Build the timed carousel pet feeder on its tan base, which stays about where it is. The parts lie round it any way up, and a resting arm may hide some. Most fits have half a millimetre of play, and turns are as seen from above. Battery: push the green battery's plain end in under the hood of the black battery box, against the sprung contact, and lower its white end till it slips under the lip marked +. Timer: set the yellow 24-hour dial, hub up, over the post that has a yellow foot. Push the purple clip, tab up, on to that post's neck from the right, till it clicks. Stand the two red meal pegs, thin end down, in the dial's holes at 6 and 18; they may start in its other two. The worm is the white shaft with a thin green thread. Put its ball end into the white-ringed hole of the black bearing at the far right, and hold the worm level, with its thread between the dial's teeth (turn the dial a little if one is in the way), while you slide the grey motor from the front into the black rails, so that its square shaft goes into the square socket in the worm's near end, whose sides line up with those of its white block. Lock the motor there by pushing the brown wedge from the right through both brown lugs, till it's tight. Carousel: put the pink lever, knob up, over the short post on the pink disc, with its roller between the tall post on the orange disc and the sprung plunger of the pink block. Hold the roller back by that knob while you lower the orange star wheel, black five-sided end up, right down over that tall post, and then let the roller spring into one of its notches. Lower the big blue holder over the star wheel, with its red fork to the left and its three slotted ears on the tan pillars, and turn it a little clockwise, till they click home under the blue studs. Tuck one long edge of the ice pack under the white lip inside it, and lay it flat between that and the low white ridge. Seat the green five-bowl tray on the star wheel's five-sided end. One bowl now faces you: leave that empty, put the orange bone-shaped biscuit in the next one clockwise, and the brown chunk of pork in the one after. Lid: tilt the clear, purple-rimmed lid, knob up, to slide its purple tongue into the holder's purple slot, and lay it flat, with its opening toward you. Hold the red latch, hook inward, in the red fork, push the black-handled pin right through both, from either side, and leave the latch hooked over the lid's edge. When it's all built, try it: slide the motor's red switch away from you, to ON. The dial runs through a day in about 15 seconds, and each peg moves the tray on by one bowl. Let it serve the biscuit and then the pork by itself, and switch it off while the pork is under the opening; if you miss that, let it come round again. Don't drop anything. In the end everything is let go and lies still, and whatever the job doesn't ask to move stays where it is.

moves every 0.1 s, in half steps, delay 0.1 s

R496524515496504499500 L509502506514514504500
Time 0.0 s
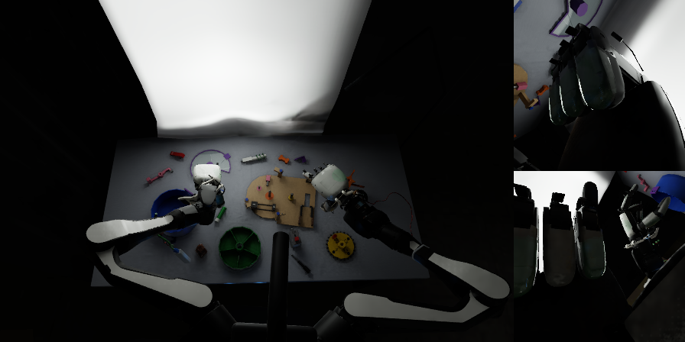C565 R548747351440580499549535420095 L462769360530595505479501598093

R491544533492508498500 L514502516529526510500
R485556535488510499495 L521504516536542513500
R479554534488508499495 L526504513538550514500
R478546529490508499480 L518504509537556516495
R481540526492508500481 L513502507535556515495
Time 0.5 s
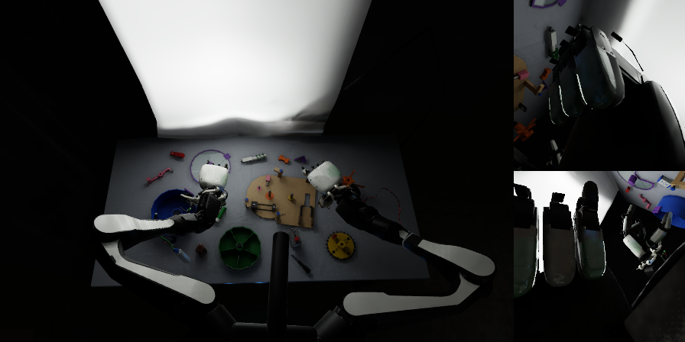C565 R548758359445583498544527414088 L468770364530593523512473595093

R481538524492508500471 L505502505533560515484
R485538525492508500480 L501500504531564514485
R483536525492508500471 L493500504529566516477
R485536525495508497479 L489500503525568517484
R483536525492510498471 L486504498520570518478
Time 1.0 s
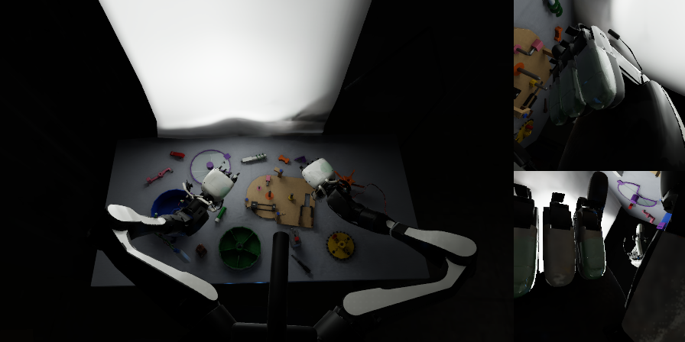C565 R546767365447585498538521410046 L472771362537590524561457567067

R484538523492510498480 L485506496518572519485
R483536525492510498473 L483512494515572521478
R484536523493510496481 L486518490511572521485
R483538525491510496479 L487522488508572523482
R481542524489512493488 L487526486506570524489
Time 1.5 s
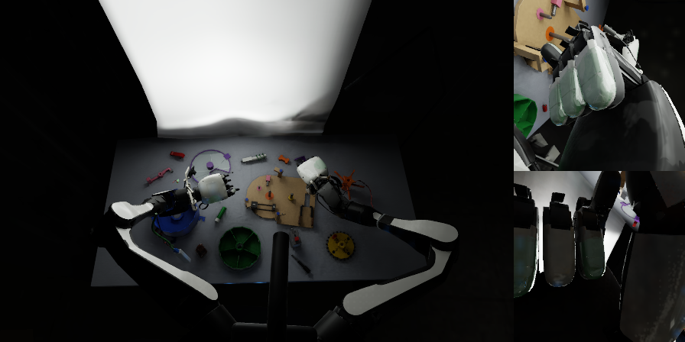C565 R545775369451587496532514406009 L469775359534594510591465520040

R480558528482516489500 L483534479501568529494
R475572531479520486500 L480538474498568532500
R474566520486514492500 L473540470495562536500
R475556508496504501500 L469540469491556535500
R485532500 L474530474490542529500
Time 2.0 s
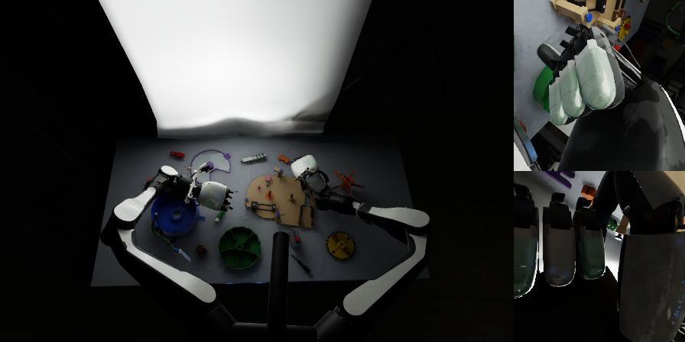C565 R542790375458590491521500402000 L463784351505599491593492464032

R500516500 L480522480492532523500
L490510489497518512500
R501498502 L497502495499506504500
hold
hold
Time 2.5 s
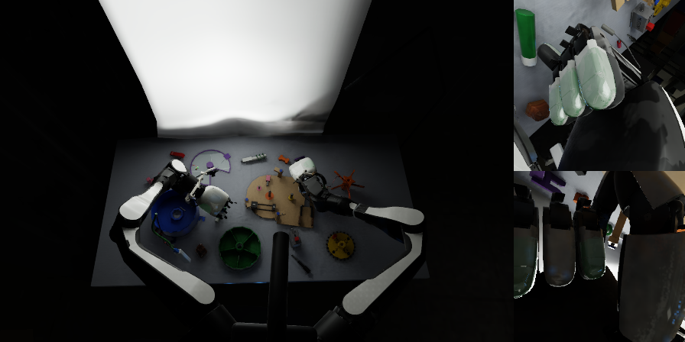C565 R542792374459591491522500402000 L460787348493599488588500452032

R499498504
R499498504
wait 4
L513512491
L523522483500498500500
L524526479
L521520483498498499500
L511520490
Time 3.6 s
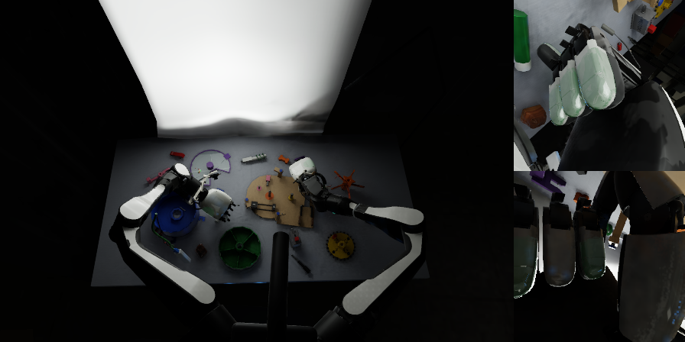C565 R542792375459591491522500402000 L464790346493599488588500453032

L505522497
L502522499
L502520501
L502518499
L501514498
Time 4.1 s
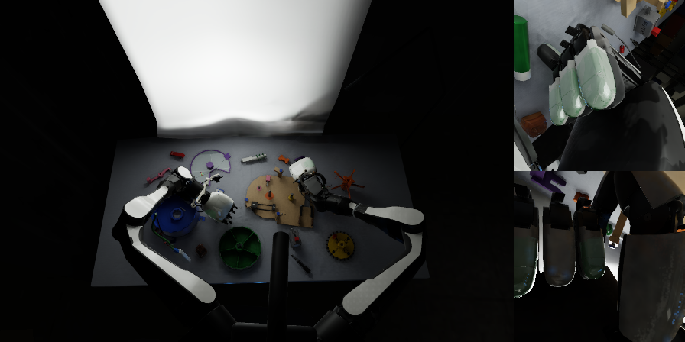C565 R542792375459591491522500402000 L464794345494599488588500453032

L500512500500498500493
L500510500500498500493
L500510500500500500486
L502512499500500500489
L507510498500500500479
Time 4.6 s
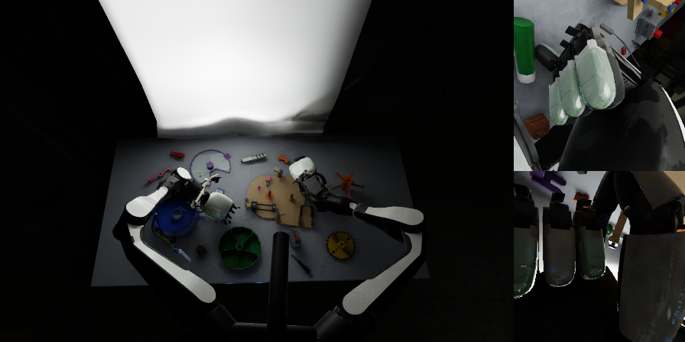C565 R542792375459591491522500402000 L463795346494599488589500454018

L509508496500502500484
L509508496500502500489
L509508496500502500489
L507506496500502500489
L507506496
L509508496
L507506496
L507506496
L507506496
L507508496
L507508498
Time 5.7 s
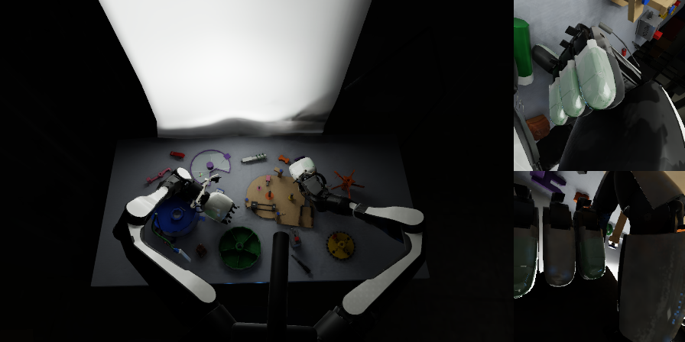C565 R542792375459591491522500402000 L464795346494599488589500455015

L507506498
L507480498
L507454498
L516446494497482503490
L516452494496462507490
L533464486494448509490
L547468477492444508490
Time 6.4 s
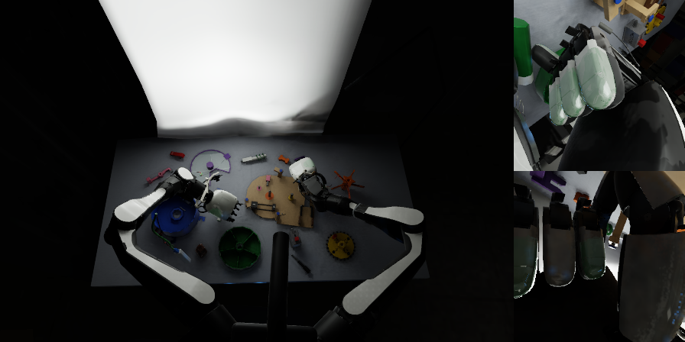C565 R542792375459591491522500402000 L468787343491598481597504474015

L558468476490442506490
L562466475491442504490
L563464479493440502490
L565464482494440500490
L563466488495440497490
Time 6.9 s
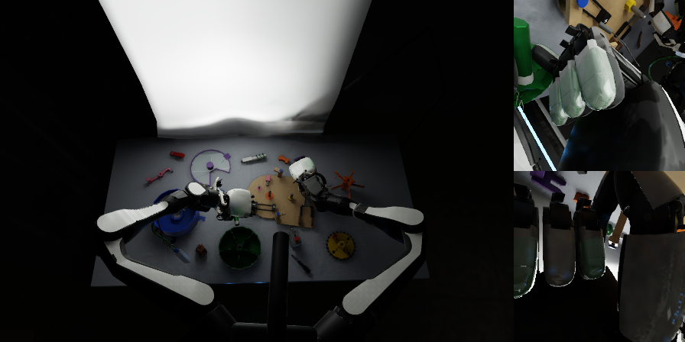C565 R542792375459591491522500402000 L483780337501595468596508526015

L564466494497442495490
L561472506496440491490
L559478520503444490490
L555488527502440486490
L554494531502442484490
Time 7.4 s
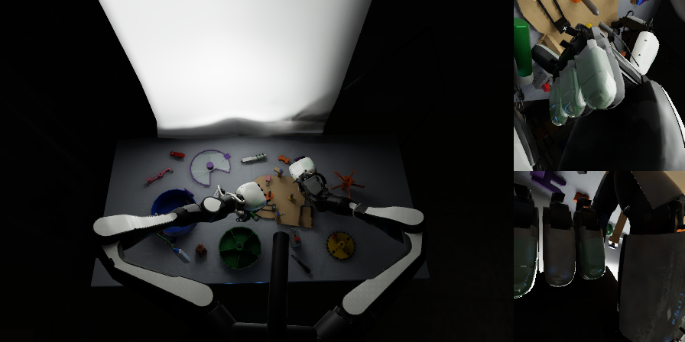C565 R542792375459591491522500402000 L497774340526592470569503572015

L547502541508448486490
L544508538503444482490
L535516538505446481490
L532522535508446479490
L522534526506458485490
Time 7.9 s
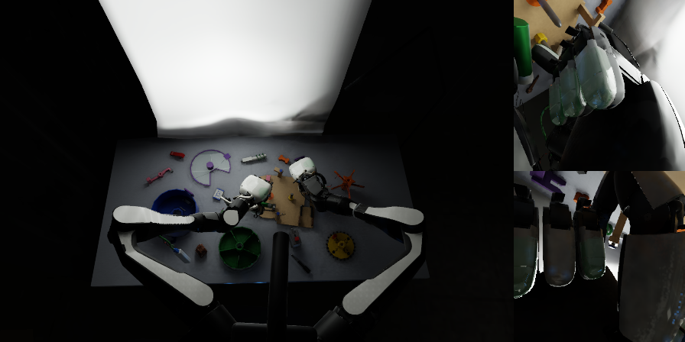C565 R542792375459591491522500402000 L507775350551586493528491596015

L514542518505468489490
L506550508502484494490
L503554503
L499534502
L499514502
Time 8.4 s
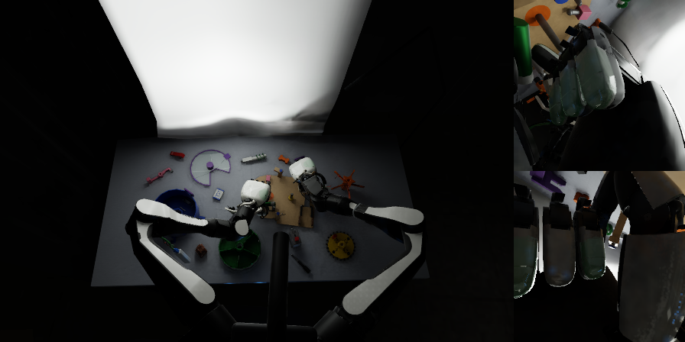C565 R542792375459591491522500402000 L508786351555583501514489599015

hold
L497500503
L497502503
L497502503
L497500503
L497500503
hold
L497502503
L497500503
hold
R500510500
R500518500
R501516498
R500516492
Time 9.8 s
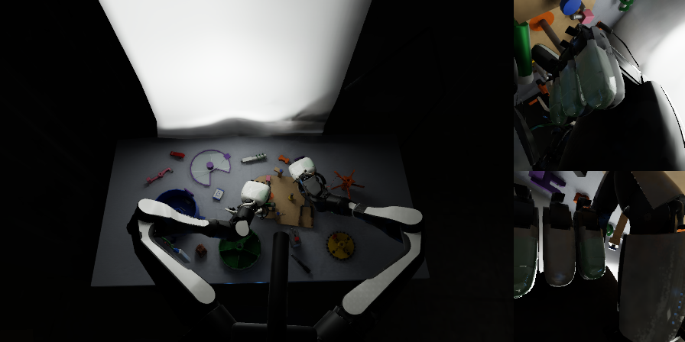C565 R542793375458590491522500402000 L509786351555583502514489598015

R499514487
R500514485
R498518483
R497520479
R498522477
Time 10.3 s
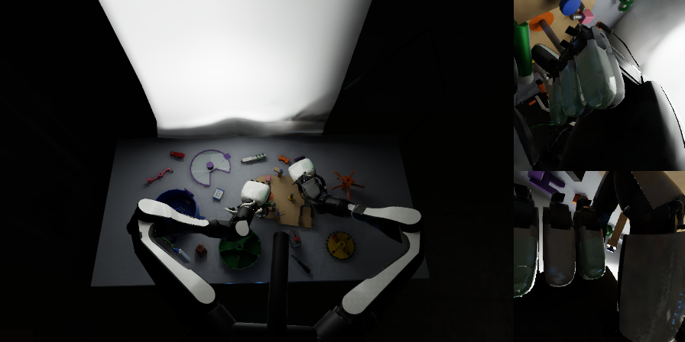C565 R541794375459591494521503402000 L508786352555583502514489598015

R498522477494500498500
R499522479492500500500
R499522479492500500500
R498522477491498502500
R498522477491498502500
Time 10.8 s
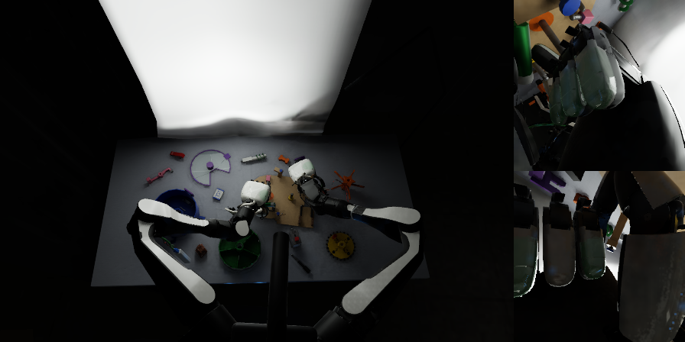C565 R541794375459591495521504402000 L508786352555583502514489598015

R498522477492498500500
R498522477492498500500
R498522477492500500500
R497522479492500500500 L500508500499500502490
R497522479491500502500 L500514500499502504490
R498522477491498502500 L500518500499502504490
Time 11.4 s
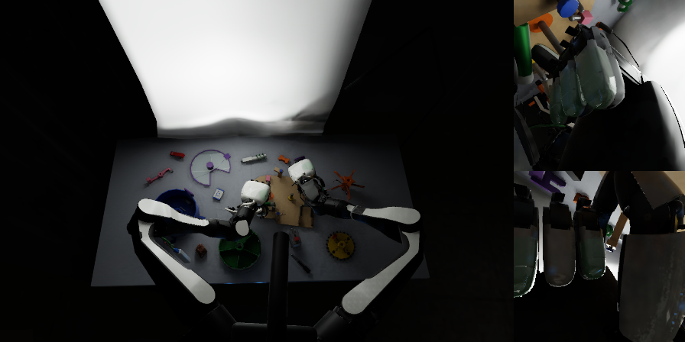C565 R541794375459591495521504402000 L508786352554584502514489598015

R498522477491498502500 L501520498499500504490
R498522477489498501500 L496516499501500504490
R498520477490498499500 L492510498501502504490
R498522477491500502500 L485504500500500506490
R497522479491500502500 L483504502
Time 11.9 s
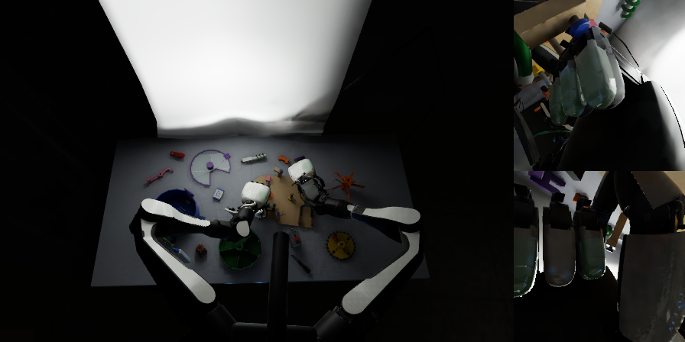C565 R541794375460591495521504402000 L507789352552586501515489598015

R499522479491500502500 L485502502501500504490
R498522477491498502500 L480502505
R498522477492498500500 L476504504500498506490
R498522477492498500500 L476504506500496506490
R498522477491500502500 L478504507500496506490
